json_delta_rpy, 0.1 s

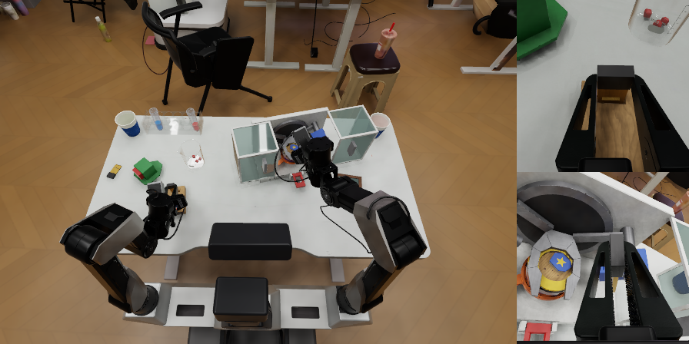R 440 -185 213, 96 5 -28, 19 -86 47, 10. L 331 264 66, 93 8 -36, 13 -98 11, 25. Camera -93 -26 896, 51 -1 -86, 0 -100 1

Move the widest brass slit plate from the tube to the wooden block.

{"right": {"grip": 0.00}, "left": {"position": {"x": 0.6, "y": -1.2, "z": -1.5}, "rotation": {"roll": 1.2, "pitch": 0.4, "yaw": 0.0}, "grip": 0.14}}
